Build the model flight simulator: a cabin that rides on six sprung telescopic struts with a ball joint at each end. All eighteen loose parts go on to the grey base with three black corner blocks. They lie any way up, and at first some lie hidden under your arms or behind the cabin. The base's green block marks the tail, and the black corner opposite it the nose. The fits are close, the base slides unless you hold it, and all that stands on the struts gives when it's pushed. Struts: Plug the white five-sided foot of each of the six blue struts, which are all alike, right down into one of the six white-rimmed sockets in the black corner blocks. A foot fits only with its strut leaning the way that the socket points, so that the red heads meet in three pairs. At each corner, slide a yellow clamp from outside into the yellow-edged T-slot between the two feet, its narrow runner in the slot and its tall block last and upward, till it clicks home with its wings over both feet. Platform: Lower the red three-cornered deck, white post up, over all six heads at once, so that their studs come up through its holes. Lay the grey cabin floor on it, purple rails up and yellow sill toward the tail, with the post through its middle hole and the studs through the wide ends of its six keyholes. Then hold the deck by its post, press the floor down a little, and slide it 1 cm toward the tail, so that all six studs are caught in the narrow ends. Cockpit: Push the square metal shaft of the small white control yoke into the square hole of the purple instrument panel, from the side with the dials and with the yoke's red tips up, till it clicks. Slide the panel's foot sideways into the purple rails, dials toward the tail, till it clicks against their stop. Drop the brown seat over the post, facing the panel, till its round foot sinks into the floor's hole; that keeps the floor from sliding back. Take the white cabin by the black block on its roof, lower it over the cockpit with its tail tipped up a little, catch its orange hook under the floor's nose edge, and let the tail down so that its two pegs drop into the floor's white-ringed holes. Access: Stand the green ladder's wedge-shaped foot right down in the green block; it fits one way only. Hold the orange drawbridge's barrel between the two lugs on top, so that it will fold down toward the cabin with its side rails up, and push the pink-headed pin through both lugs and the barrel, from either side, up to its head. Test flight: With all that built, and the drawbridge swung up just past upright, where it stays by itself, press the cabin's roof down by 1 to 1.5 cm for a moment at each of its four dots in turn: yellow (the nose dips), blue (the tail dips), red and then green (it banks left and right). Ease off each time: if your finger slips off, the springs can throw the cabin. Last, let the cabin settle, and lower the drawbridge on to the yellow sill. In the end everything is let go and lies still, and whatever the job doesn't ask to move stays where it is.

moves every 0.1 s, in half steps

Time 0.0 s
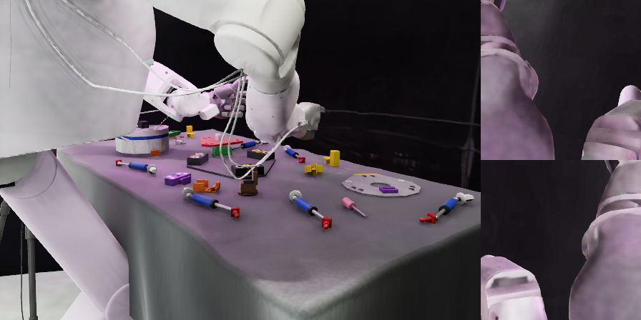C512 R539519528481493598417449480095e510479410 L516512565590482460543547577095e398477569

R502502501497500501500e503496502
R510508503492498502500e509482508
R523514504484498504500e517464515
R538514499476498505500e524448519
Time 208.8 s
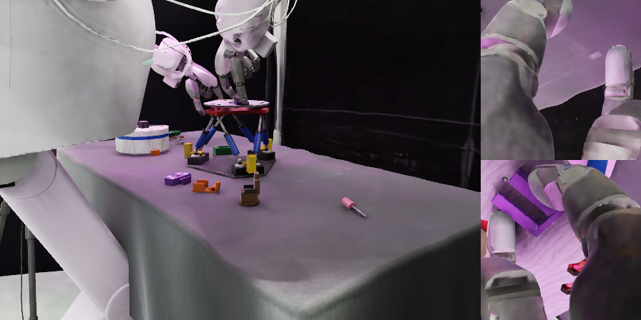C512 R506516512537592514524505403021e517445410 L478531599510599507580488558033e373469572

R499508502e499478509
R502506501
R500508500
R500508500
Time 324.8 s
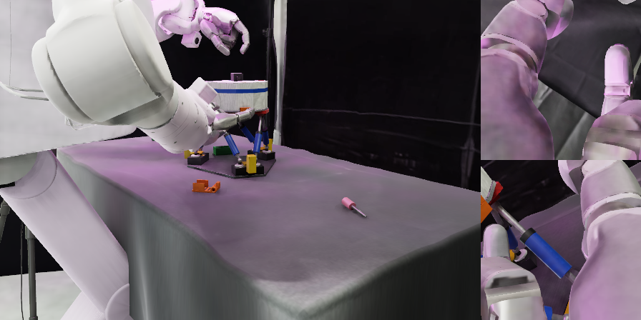C512 R505519488574465558552475419051e468492367 L500484538530580449592490538031e386482567

L498490508
hold
hold
hold
L501504505e499498502
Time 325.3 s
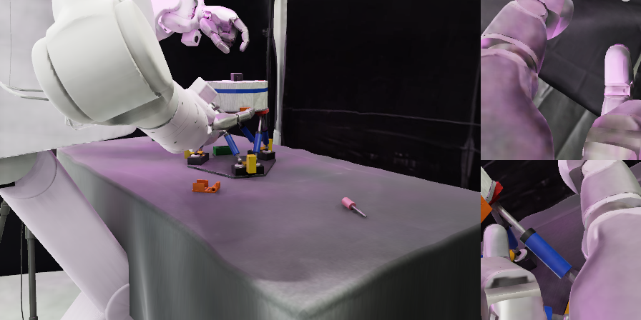C512 R505519488574465558552475419051e468492367 L500484539530580449592489538031e386482568

L508516521503494499500e496496502
L517530545506488497500e494494503
L521544566510486494500e490490506
L521558587515482495500e486486508
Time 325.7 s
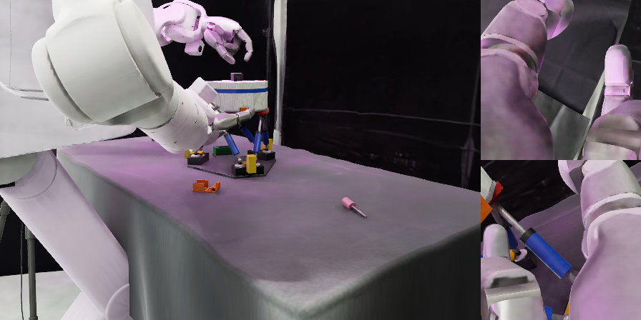C512 R505519488574465558552475419051e468492367 L504492550537582457588484545031e384480569

L513572608520480493500e483484509
L500580623526482492500e479484508
L483586634534484494500e479482508
L465590642540488496500e477480507
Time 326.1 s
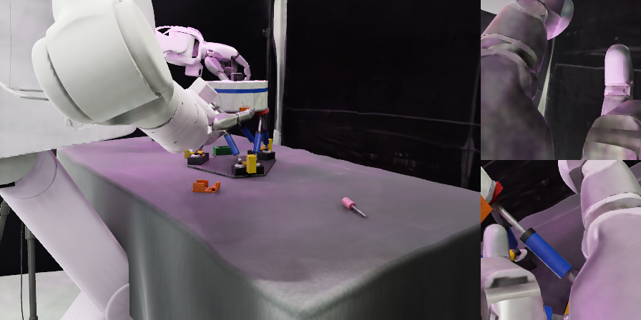C512 R505519488574465558552475419051e468492367 L504508574545586477581471551031e380477570

L445592644544494500500e477478507
L423590643546500504500e475478506
L404582636549506508500e474478505
L387578624550512513500e472478504
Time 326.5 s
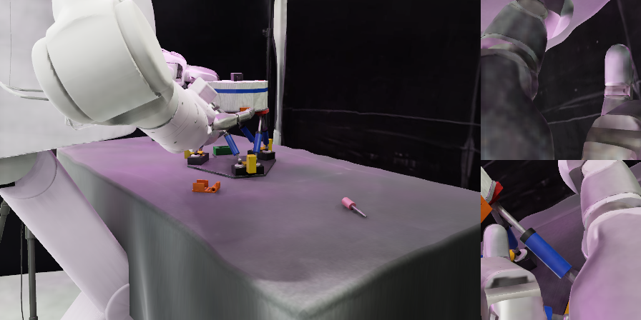C512 R505519488574465558552475419051e468492367 L484530609542590513583456535031e374471572

L375572610545516518500e473480503
L366564597541520522500e476482502
L365554583537522524500e477482500
L370544567531522526500e478484501
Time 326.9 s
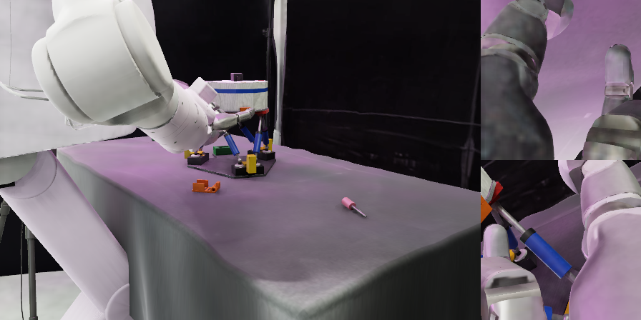C512 R505519488574465558552475419051e468492367 L455544629531588535593464508031e369468572

L379536552525520524500e481488500
L399526538518516520500e484490500
L425518525511512516500e489492498
L457508514506508510500e496496500
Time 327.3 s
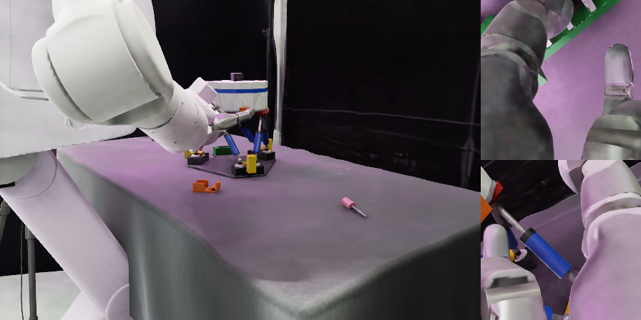C512 R505519488574465558552475419051e468492367 L435549637523588542597477493031e366466572

L485502505e498498499
hold
hold
hold
hold
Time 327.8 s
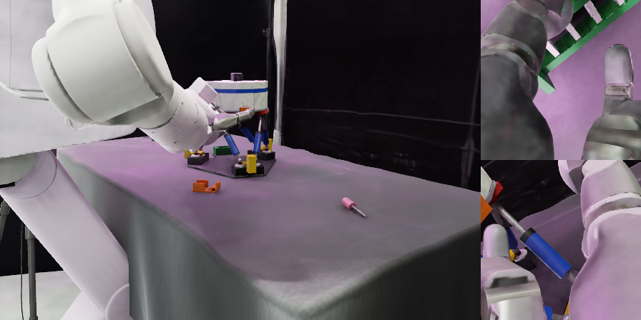C512 R505519488574465558552475419051e468492367 L434549637523588543597478492031e366466572

L503506499501500498518
L504510498501500498518
L504512498502500501509
L503512499
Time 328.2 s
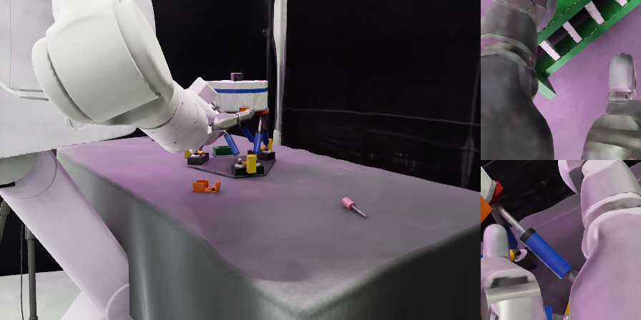C512 R505519488574465558552475419051e468492367 L435551637523587543597478492048e367466572

L503510499
L503506499e515488506
L501506498500500500495e515486506
L503500502501500498495
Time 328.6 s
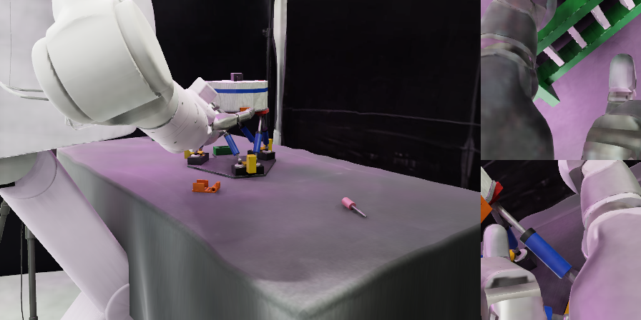C512 R505519488574465558552475419051e468492367 L435553636523587544597478492048e369465573

L501506498
L503506499
L503508499
L501508498
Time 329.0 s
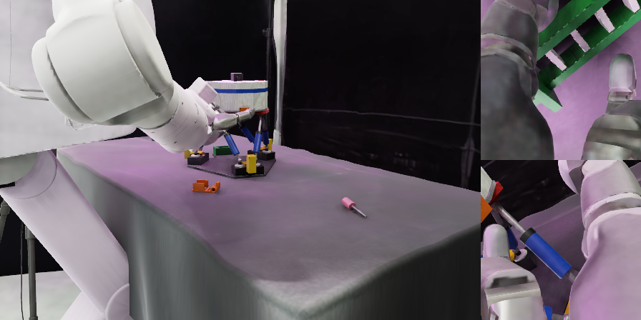C512 R505519488574465558552475419051e468492367 L435554636523587544597478492047e370466573

L501504498
L500504500500500500491e514492504
L502506501500500500491e518494506
L505502503
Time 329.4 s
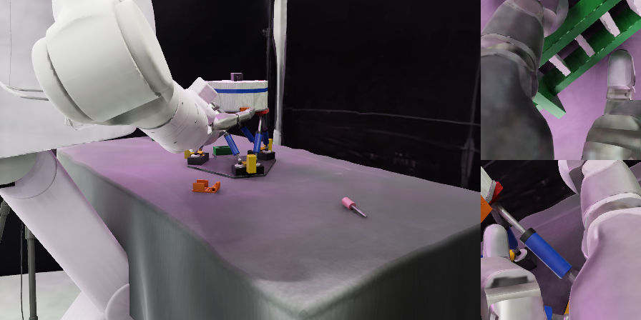C512 R505519488574465558552475419051e468492367 L435555636523587544597478492037e372465573

L502506501500500500491
L502506501500500500490
L500504500498500499470
L500502500498500499474
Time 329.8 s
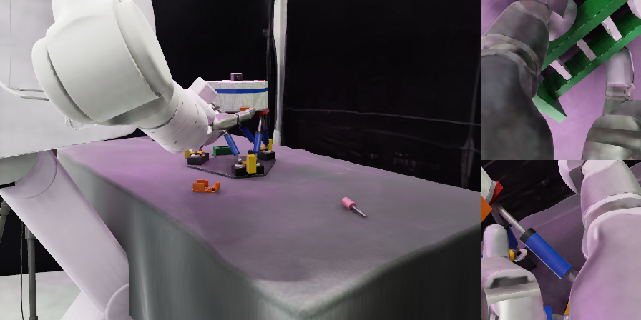C512 R505519488574465558552475419051e468492367 L436556637524587543597478492029e373466573

L500502500500500500474
L498502499500500500474
hold
hold
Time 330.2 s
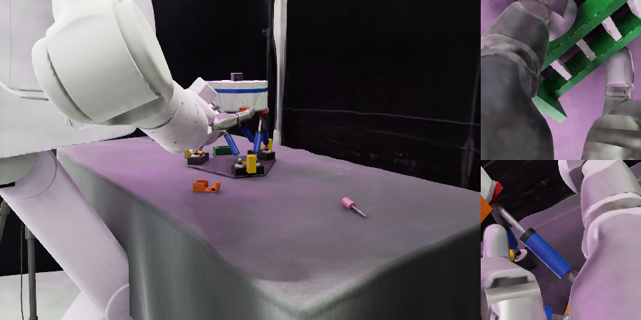C512 R505519488574465558552475419051e468492367 L436556637524587543597477492029e373466573

L511496497498496499490e500500500
L544482496492488490490e504500500
L587462491483478478490e513502501
L618444481473472470490e518504501
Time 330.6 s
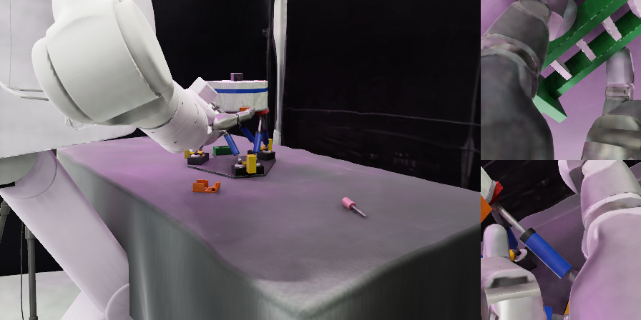C512 R505519488574465558552475419051e468492367 L449551635528588538594467507029e375467573

L635426468464470467490e520504502
L641412453454472468490e521504501
L641400439447478468490e522504502
L630390426444486469490e521504501
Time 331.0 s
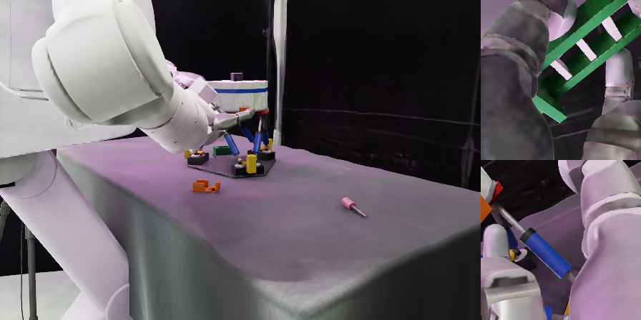C512 R505519488574465558552475419051e468492367 L479531623544589510580455539029e379467573

L610386423445494472490e519504500
L587396428451500476490e516502500
L561416441464504483490e512502500
L534446466478504490490e507502500
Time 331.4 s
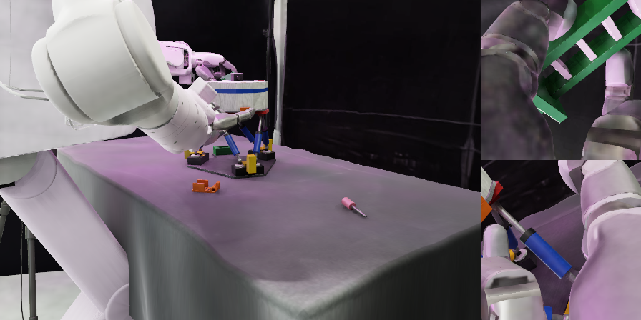C512 R505519488574465558552475419051e468492367 L496511608557580482574459553029e382468573

L511480490493500496490e503500499
L503496499
hold
hold
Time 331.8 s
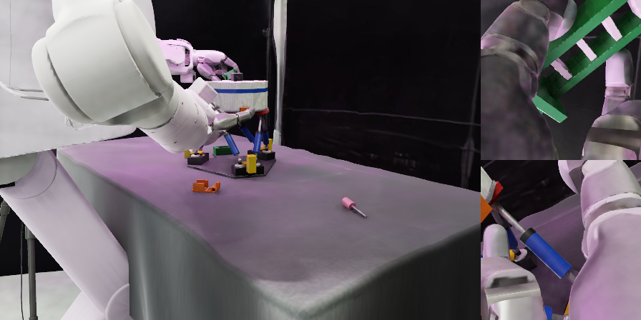C512 R505519488574465558552475419051e468492367 L497509607558579481574459554029e382469573

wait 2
L499512483490502501490e498506499
L497542433464504509490e495520492
L494568373439510517490e491538488
L484574335424514522490e485546482
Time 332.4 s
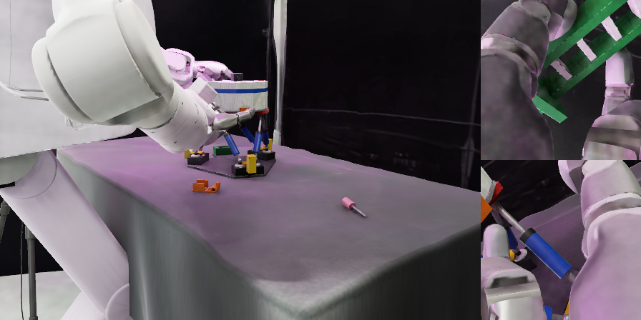C512 R505519488574465558552475419051e468492367 L496520587549572451579486559029e381473571

L472560328423518524490e482546480
L466536352435518520490e482538483
L477514410460512513490e487524487
L491504469485504505490e496510495
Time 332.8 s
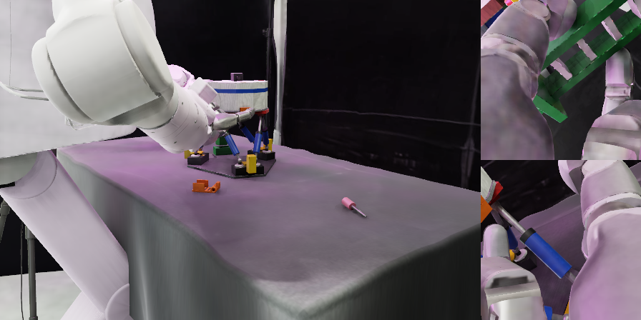C512 R505519488574465558552475419051e468492367 L490526562534553422585519550029e378480568

L499500495
hold
hold
hold
L501502503
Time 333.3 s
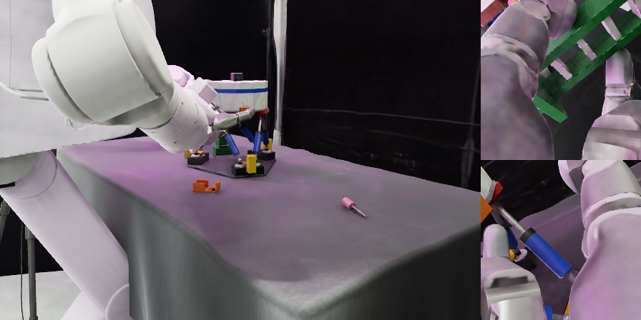C512 R505519488574465558552475419051e468492367 L490526561534552422585519549029e378481568

L501506503501500498490
L502504501
L500504500
L501506498
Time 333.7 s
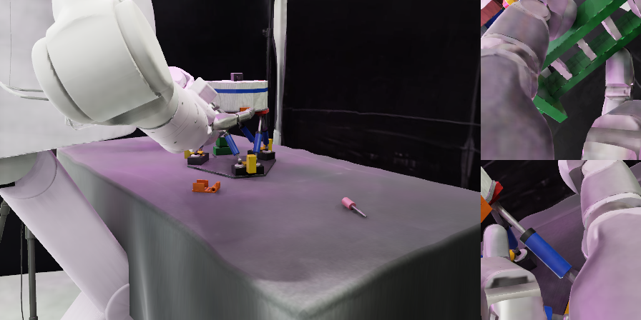C512 R505519488574465558552475419051e468492367 L490527562534552422585519550029e379481568

L501506498
L500506500
L500506500
L500506500
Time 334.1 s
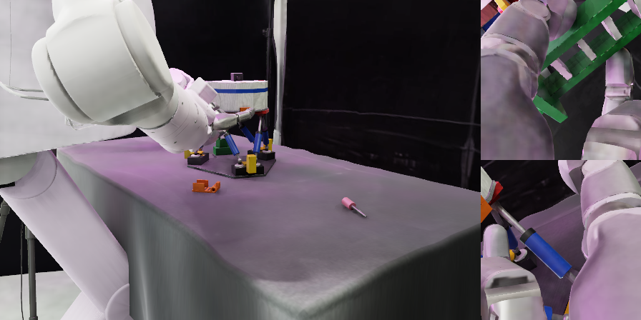C512 R505519488574465558552475419051e468492367 L490528562534552422585519549029e379482568

L500506500
L500508500
L500506500
L500504500
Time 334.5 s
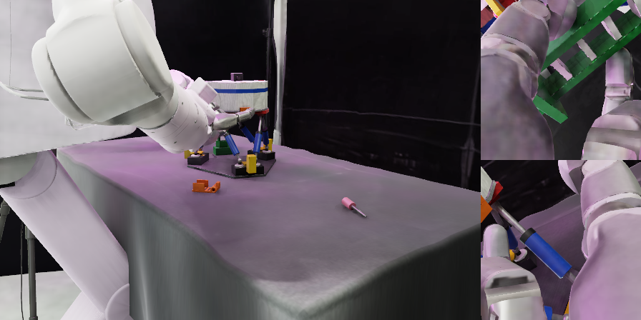C512 R505519488574465558552475419051e468492367 L490530562534552422585519549029e379482568

hold
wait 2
L500504500
L500508500
L500508500
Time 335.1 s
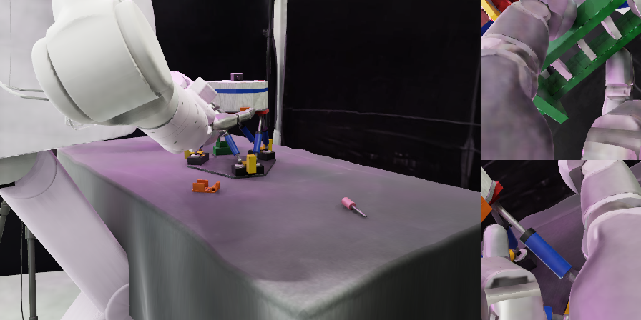C512 R505519488574465558552475419051e468492367 L490531562534552422585519549029e380482567

L500506500
L500506500
L500506500
L500506500
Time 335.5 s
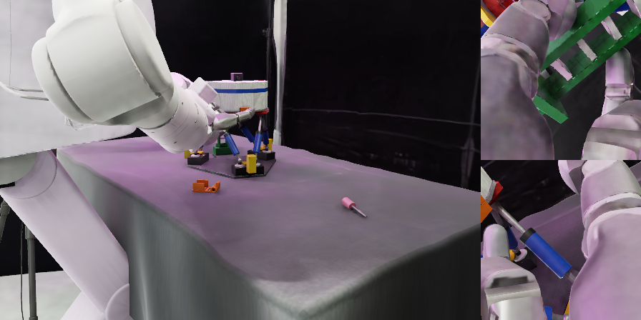C512 R505519488574465558552475419051e468492367 L490532562534552422585519549029e380483567

L498508499
L498508499501500498490
L500508500
L500508500
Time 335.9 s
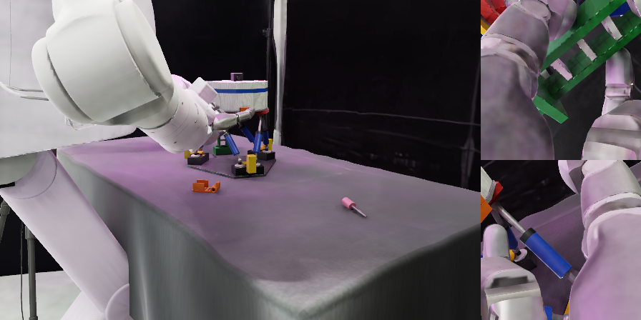C512 R505519488574465558552475419051e468492367 L490533561535552422585518549029e380483567

L500506500
L500506500
L500504500
L499504502
L499504502
L497504501
L497504501
L499504502
L499504502
L500504500
L500504500
L497504501
L497504501
L499504502
L499504502502502501514
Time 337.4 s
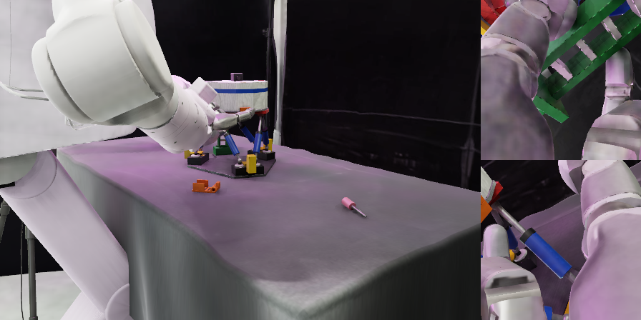C512 R505519488574465558552475419051e468492367 L491533561535551421586517549029e381484567

L497504501502500501509
L497504501500500500517
L500498500498500499512
L500496500500500500506
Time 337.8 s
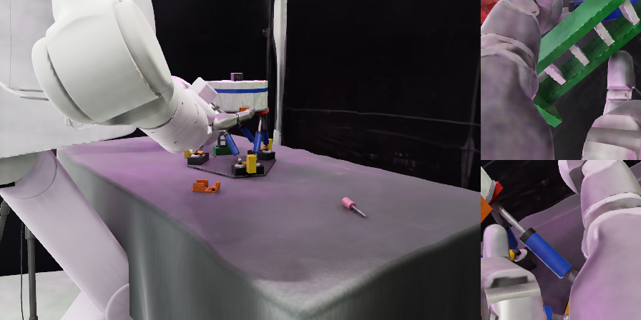C512 R505519488574465558552475419051e468492367 L490534562534552422585518549042e381484567

L498496503
L500498504
hold
hold
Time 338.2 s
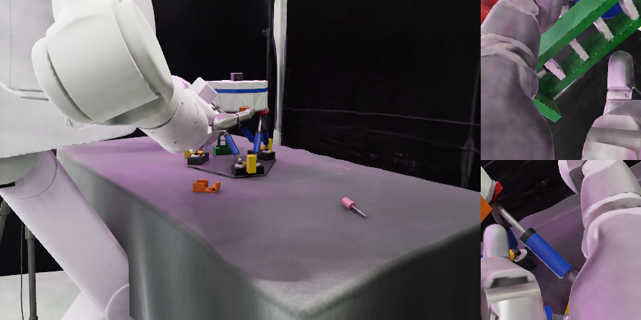C512 R505519488574465558552475419051e468492367 L490534562534552422585518549043e381483567

hold
L492496518502500501500e498494503
L477492554505498503500e494482510
L475492562505496503500e491478511
L487494530e495490504
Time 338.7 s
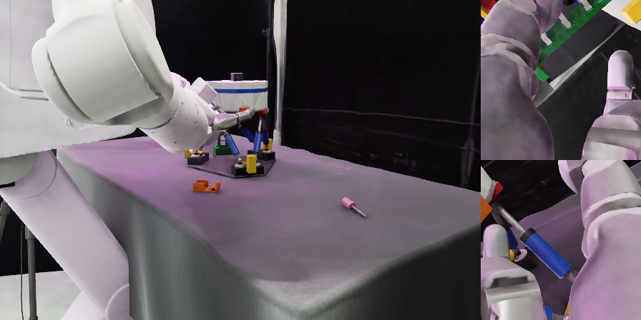C512 R505519488574465558552475419051e468492367 L486533571535555424584517551043e380481568

L498498503
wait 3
R500498500e500500500
R499494502500498496500e503498499
R498488503502496489500e504498500
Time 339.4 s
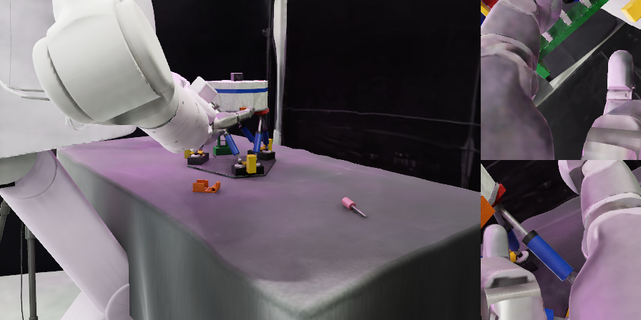C512 R505518488572463559552474419051e468492367 L486532571535555424584517551043e380480568

R494482506502494485500e504498500
R493480508500492481500e504498500
R492476509500492477500e506498501
R489470510502490473500e509498501
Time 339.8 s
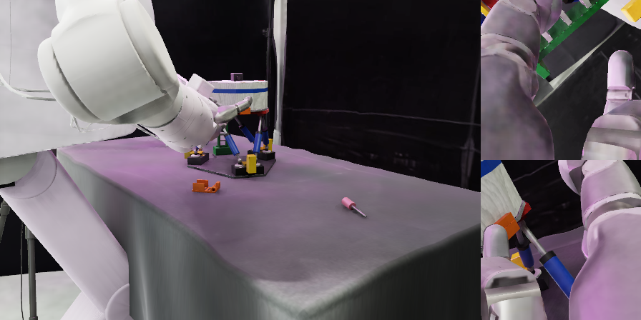C512 R503513490561452562552466422051e469492367 L486532571535555424584517551043e380480568

R486468512501488470500e511496502
R483468513499488467500e512496503
R478466513501486463500e511496502
R474468513500484461500e512494503
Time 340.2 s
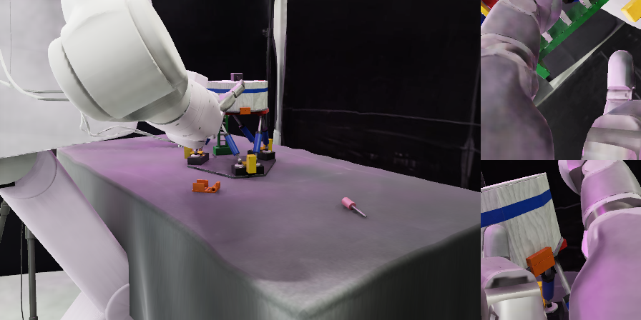C512 R499506493539438568549452427051e472491368 L486532571535555424584517551043e380480568

R472470512498482457500e513494501
R468474511499482455500e513494501
R463478511497482454500e515494502
R460484509496480451500e515492502
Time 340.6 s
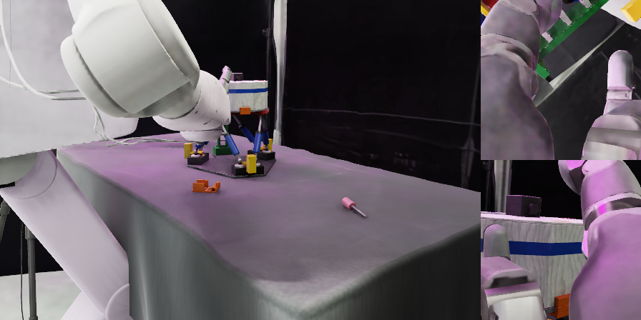C512 R491500496505431572538434435051e475490368 L486532571535555424584517551043e380480568

R461490507497480450500e517492503
R462496505496480449500e517492503
R461504503494480448500e515492502
R464512502493480445500e515490502
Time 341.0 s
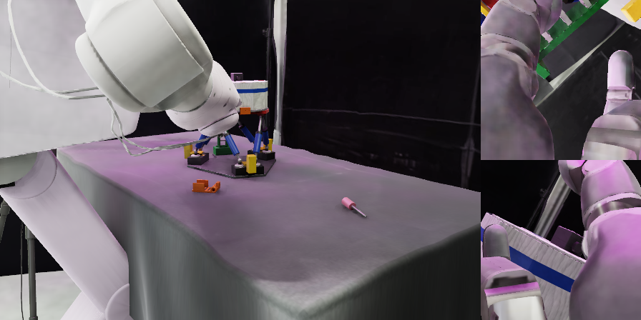C512 R482500497466440573517420442051e478488369 L486532571535555424584517551043e380480568

R468518500491480444500e515490502
R473526495490482446500e515490502
R480532495491482444500e515490502
R487536495490482443500e515490502
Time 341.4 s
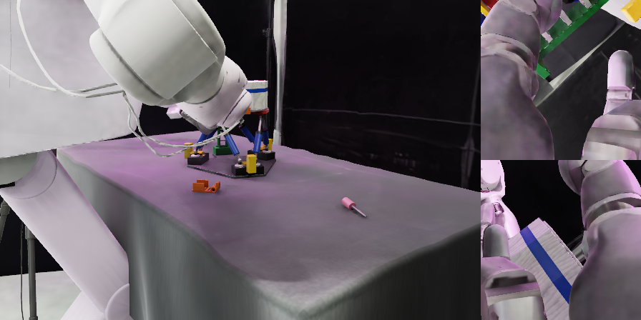C512 R476507496435468569488415449051e482486369 L486532571535555424584517551043e380480568

R496540491487484443500e515488502
R504542489487486443500e513488501
R513544489489486445500e513488501
R522544487488488446500e513488501
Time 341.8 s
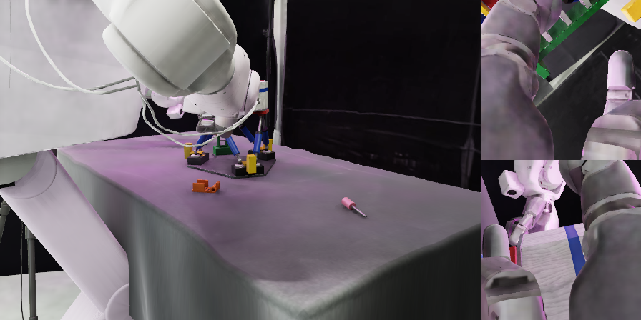C512 R478517493422507562457422454051e485483370 L486532571535555424584517551043e380480568

R529542487487488448500e512488500
R536538486487490448500e511490502
R541534485487492448500e510488499
R548530486487492451500e511488502
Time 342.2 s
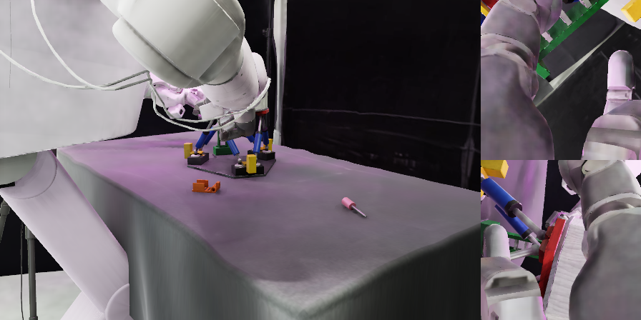C512 R486526490428544553432441457051e487481370 L486532571535555424584517551043e380480568

R551524488488494453500e511490502
R551520488489494456500e509490501
R551516488490496457500e507490500
R552512487491496460500e505490499
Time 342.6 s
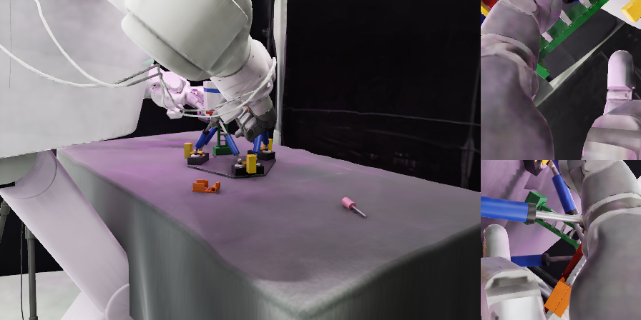C512 R497530487446570546417463458051e489479370 L486532571535555424584517551043e380480568

R550506490493496465500e507490500
R547502491493498468500e506492501
R543500490494500471500e504494500
R536498494494500475500e504494500
